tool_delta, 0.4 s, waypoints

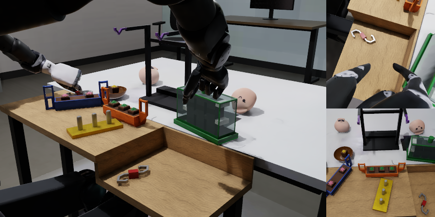R 60 267 805, -45 87 21, 42 0 91, 35, tips -4 92 169, -5 145 186, -15 93 120, -33 96 122, -55 97 119. L -340 403 1291, 31 80 51, 86 -1 -51, 14, tips 0 113 157, 0 152 167, 8 104 106, 27 105 107, 46 109 110. Camera 418, 0 34 94, 100 1 0

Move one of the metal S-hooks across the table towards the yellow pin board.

R500500500500500500497t500501500i500500500 L491565367510496494486
